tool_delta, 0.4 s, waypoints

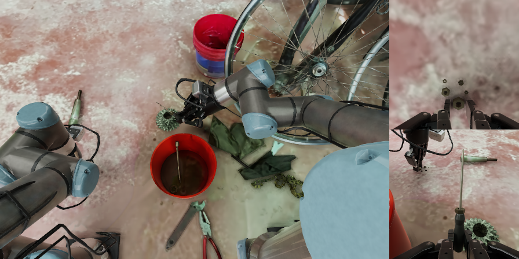R -34 655 350, -70 71 -4, -5 1 100, 18. L -370 751 171, -4 97 -24, 98 0 -19, 27. Camera 765, 2 91 42, 100 -2 0

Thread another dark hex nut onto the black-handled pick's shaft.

R500500500500500500483 L498500497500500500501
